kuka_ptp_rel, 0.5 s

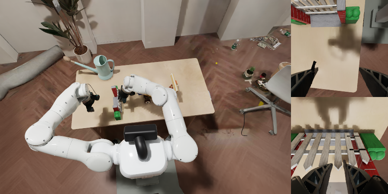R joints 10 -100 -50 -52 -90 -13 -44, 466 176 138, -4 49 -87, -100 -9 0, 19. L joints -58 -24 67 -106 -27 28 -66, 387 345 230, 9 -1 -100, -99 -10 -9, 75. Camera -138 -21 1304, 46 -1 -89, -6 -100 -2

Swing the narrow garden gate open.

R: PTP_REL {A1 -1.47, A2 -0.45, A3 -0.42, A4 1.27, A5 -0.27, A6 0.51, A7 0.03}
R: GRIP(0.0)
L: GRIP(75.6)
